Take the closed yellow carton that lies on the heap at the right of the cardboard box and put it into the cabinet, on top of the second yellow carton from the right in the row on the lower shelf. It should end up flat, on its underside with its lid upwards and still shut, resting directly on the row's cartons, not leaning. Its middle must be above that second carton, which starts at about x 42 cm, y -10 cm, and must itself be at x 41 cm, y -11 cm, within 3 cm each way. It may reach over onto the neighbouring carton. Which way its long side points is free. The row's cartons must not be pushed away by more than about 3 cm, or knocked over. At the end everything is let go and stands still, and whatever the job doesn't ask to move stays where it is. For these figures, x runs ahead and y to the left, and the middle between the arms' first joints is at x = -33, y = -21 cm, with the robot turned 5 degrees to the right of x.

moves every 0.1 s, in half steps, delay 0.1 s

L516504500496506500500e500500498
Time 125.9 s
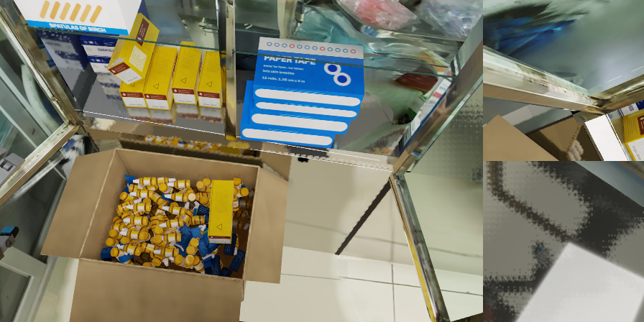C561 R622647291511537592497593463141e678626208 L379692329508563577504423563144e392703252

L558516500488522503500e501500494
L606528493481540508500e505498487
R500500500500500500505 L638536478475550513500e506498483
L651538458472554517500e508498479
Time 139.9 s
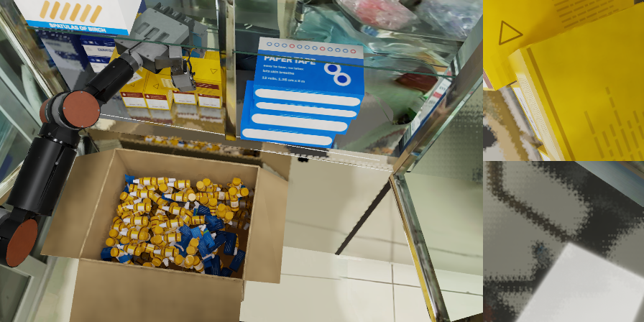C561 R622647291511537592497593463140e678626208 L471680407502600504502496600044e399670307

L500500500500500500537
L500500500500500500513
hold
hold
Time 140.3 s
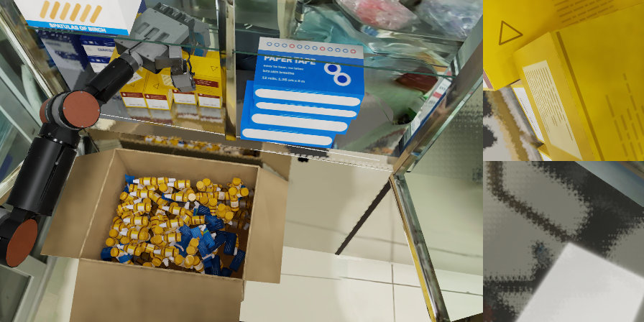C561 R622647291511537592497593463140e678626208 L471680407502600504502496600073e399670307

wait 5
L500498500e500502498
L502488498504504496500e502504496
L502476496507508491500e503508494
L500472496507508489500e505508493
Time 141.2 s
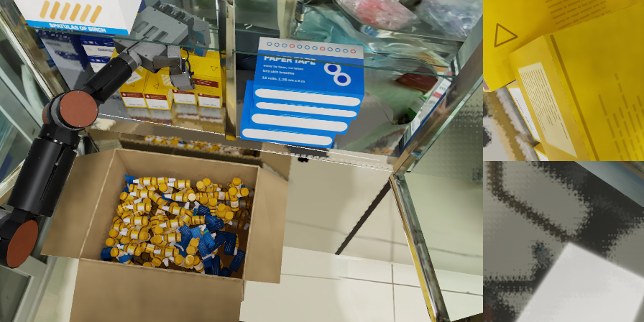C561 R622647291511537592497593463140e678626208 L471677406504600507504493600073e399671306

L498470500507506489500e505506493
L496472500507504489500e506506495
L496482500505502493500e504504496
L498494500e502500500
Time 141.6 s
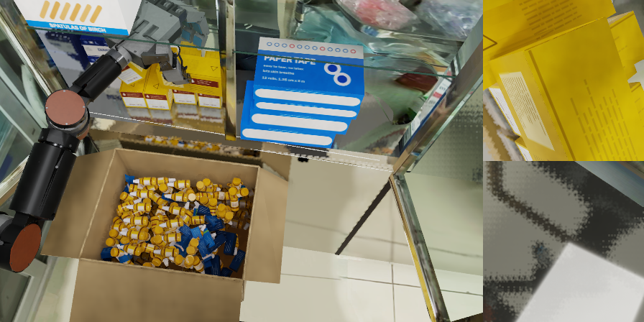C561 R622647291511537592497593463140e678626208 L470671406512599512508487599074e400673305

hold
hold
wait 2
L501500488
L502500476
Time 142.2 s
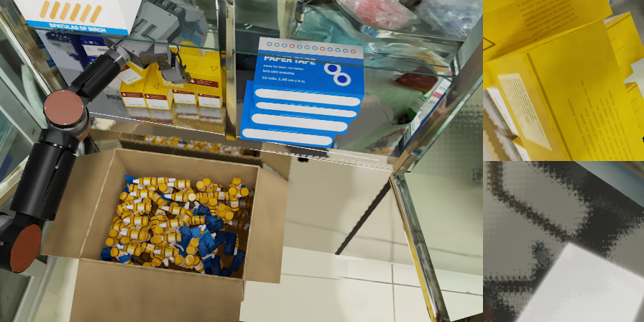C561 R622647291511537592497593463140e678626208 L470671406512598513508486599074e400673305

L499502486
L499502486500502500500
L500500476
L498502484
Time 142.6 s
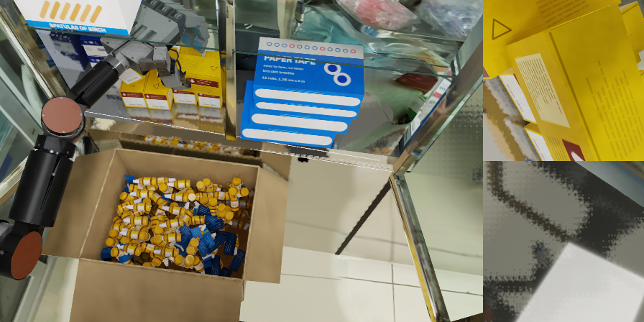C561 R622647291511537592497593463140e678626208 L470671401513598512509487599074e399676302

L500502484500502502500e488506497
L502500476500504500500e485510495
L499502486
L500502484498502500488
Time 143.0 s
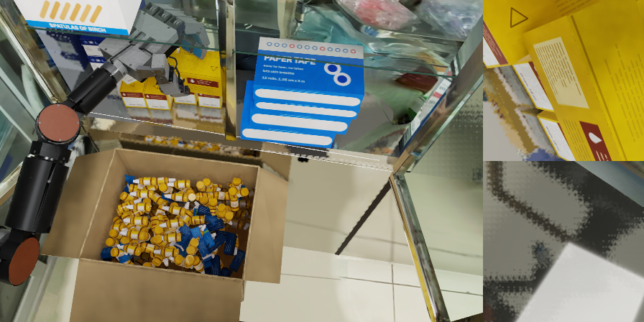C561 R622647291511537592497593463140e678626208 L470671397513598512510487599074e398678300

L502500476498504500488
L501500486
L501500486500504502500
L502500476500506502500
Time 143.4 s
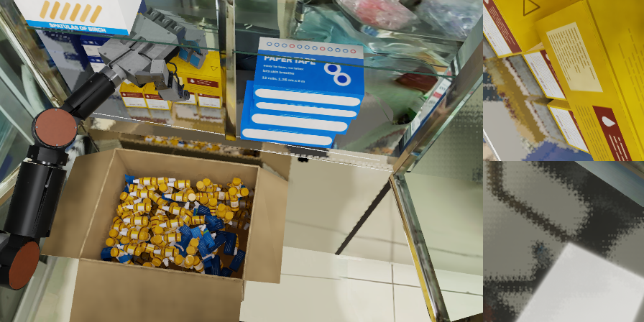C561 R622647291511537592497593463140e678626208 L471671393513599511513487598060e397680299

L500500484
L501502486500504500500
L502500476500506500500
L500502484
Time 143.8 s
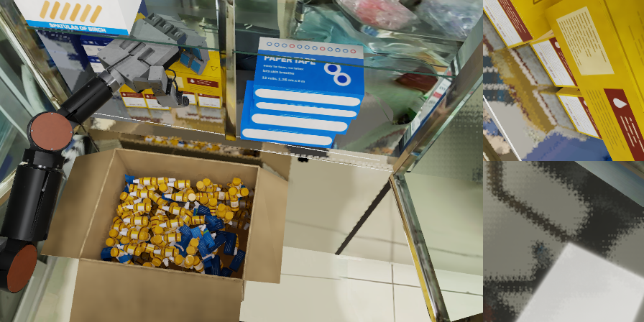C561 R622647291511537592497593463140e678626208 L471671389513599510516487598060e396681298

L501502486500504500500
L504500476500508500500
L502500484
L501500486498504500500
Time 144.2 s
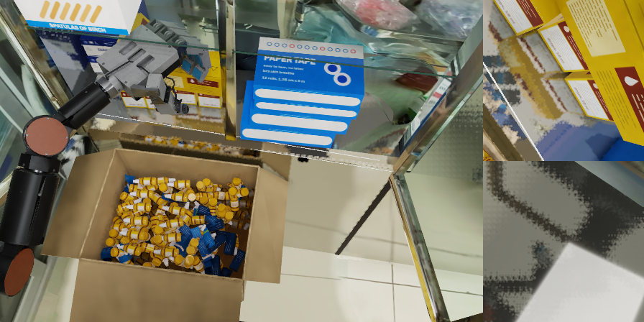C561 R622647291511537592497593463140e678626208 L471671385513599510520487597060e394683297

L502500476498506500500
L501502486
L501502486500504502500
L502500476500506502500
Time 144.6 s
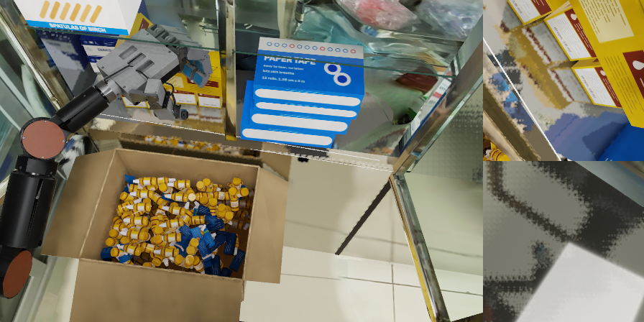C561 R622647291511537592497593463140e678626208 L472671381513599509524488596060e393683296

L500500484
L502502484498502500500
L504502476498504500500
L501502486
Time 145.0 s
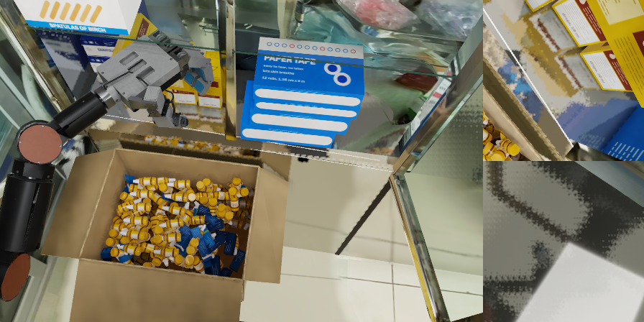C561 R622647291511537592497593463140e678626208 L472671377513599508527489596061e392684295

L501502486498502502500
L502502476496502502500
L501502486
L501508488496500502500
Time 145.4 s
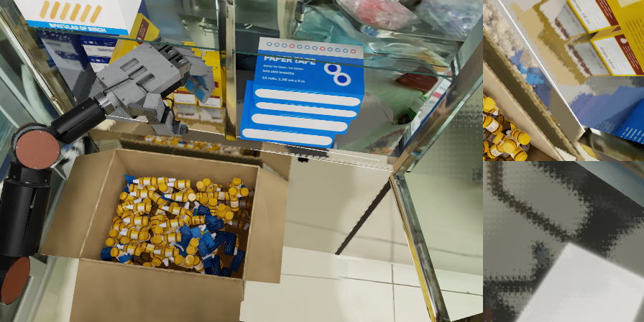C561 R622647291511537592497593463140e678626208 L473672373512599506528491595061e392685294

L502512480494500503500e491504495
L501506488e490502499
L499514494
L499524494496500502500
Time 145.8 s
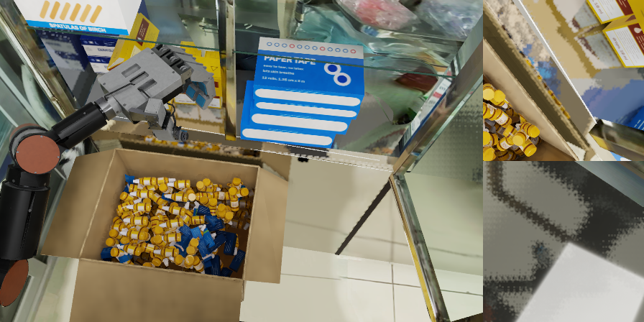C561 R622647291511537592497593463140e678626208 L473673370511599503528494596061e391686293

L500518496
L500516500
L500524502498500500500
L500516500
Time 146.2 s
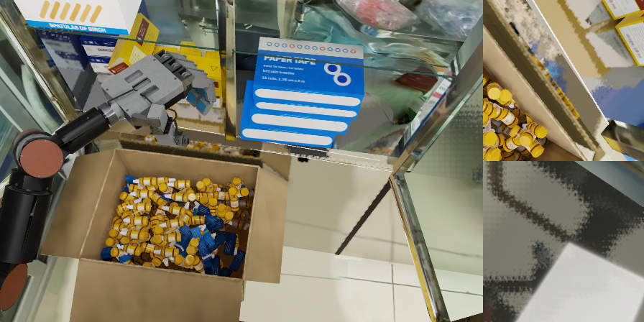C561 R622647291511537592497593463140e678626208 L473678369510599501528496596061e390687292

L501510508
L500514518498500500500
L498508522
L499502526
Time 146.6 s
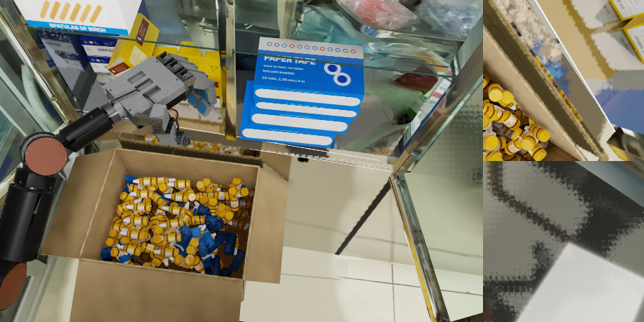C561 R622647291511537592497593463140e678626208 L473681372510600500528497596061e390687292

L500500516
L497498514
L496500522
L498500516
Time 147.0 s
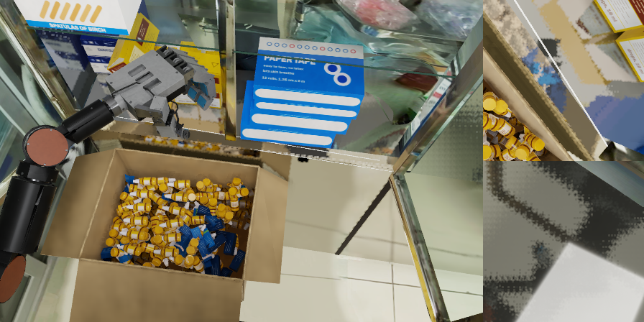C561 R622647291511537592497593463140e678626208 L472681377510600500528497596061e390685295

L497498514
L496500521
L496500517
L495498515
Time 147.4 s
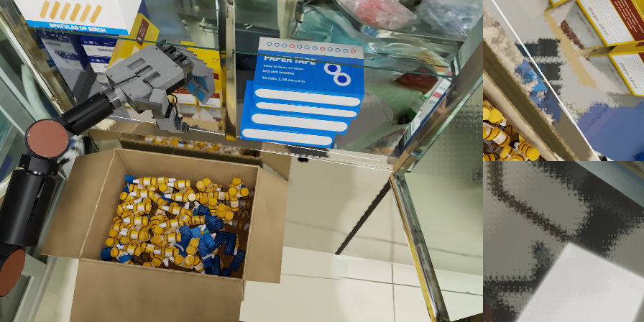C561 R622647291511537592497593463140e678626208 L471681380510600500528497596061e390683297

L496498517
L497498512
L499500508
L500498500
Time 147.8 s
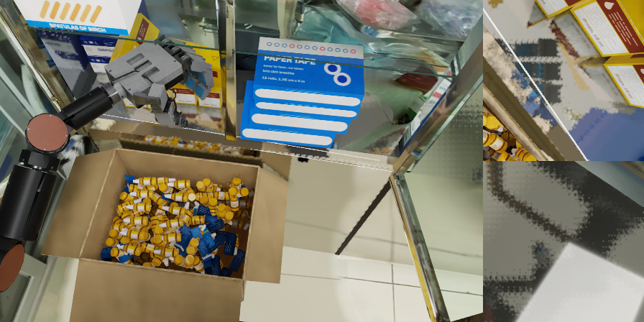C561 R622647291511537592497593463140e678626208 L471681383510600500528497596061e390682299

L503494490
L501498492
L492482483500500502520
L483464468500500502520
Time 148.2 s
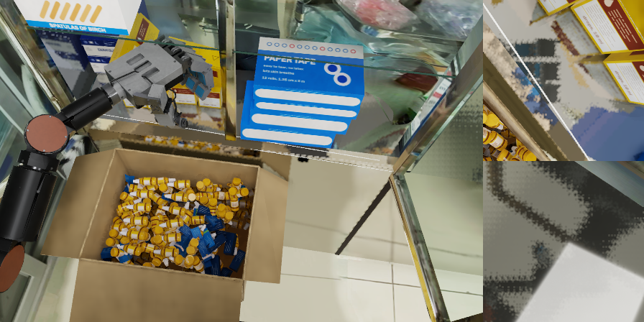C561 R622647291511537592497593463140e678626208 L471680381510600499528498596066e390682298

L486478483502500500508
L496498500
hold
hold
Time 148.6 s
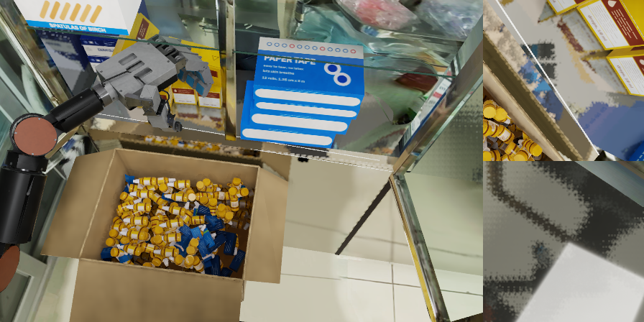C561 R622647291511537592497593463140e678626208 L469676378510600500529497596079e388683298

hold
L501504486500502502500e499506492
L497518450500508502500e499526470
L491532416500512502500e498544442
L488538401500512504500e497550428
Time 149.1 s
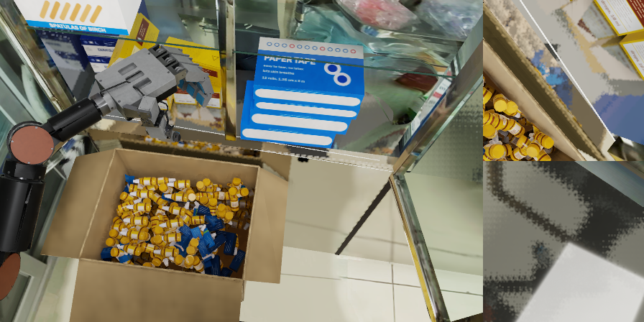C561 R622647291511537592497593463140e678626208 L469678373509600500532497595079e387685295

L487534409502510504500e497542432
L490524439500506504500e497526452
L496508476e500508484
hold
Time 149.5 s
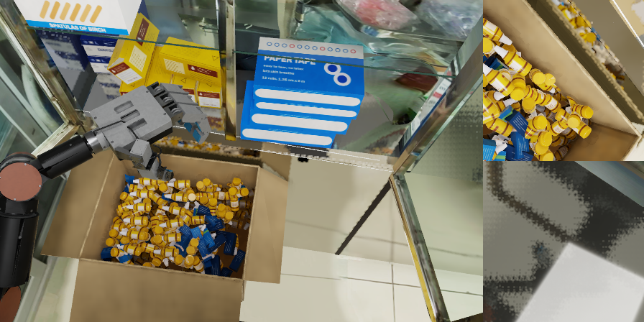C561 R622647291511537592497593463140e678626208 L466684355505600500539498592079e387693282

hold
hold
hold
hold
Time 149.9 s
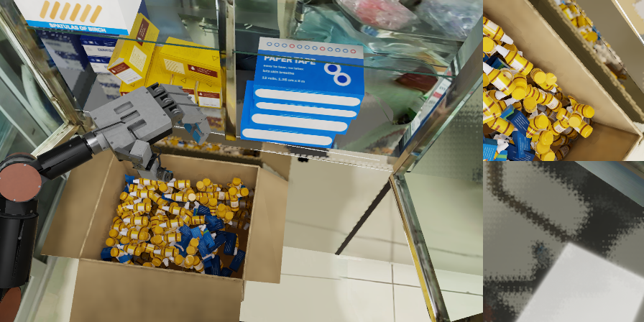C561 R622647291511537592497593463140e678626208 L466684354505600500539498592079e387694282

hold
hold
hold
hold
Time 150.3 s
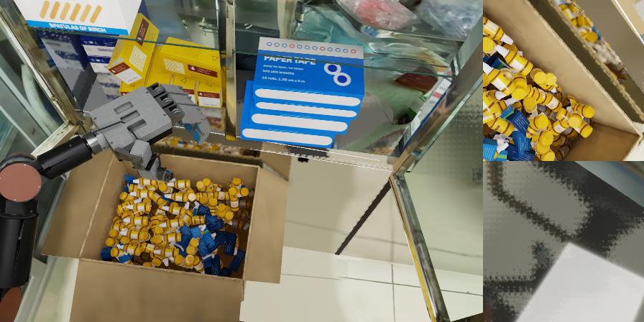C561 R622647291511537592497593463140e678626208 L466684354505600500539498592079e387694282

hold
hold
hold
hold
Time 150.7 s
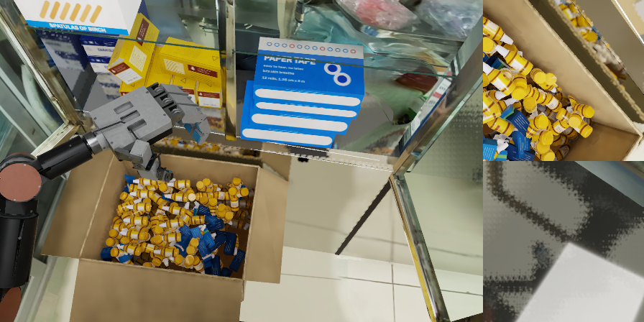C561 R622647291511537592497593463140e678626208 L466684354505600500539498592079e387694282

done
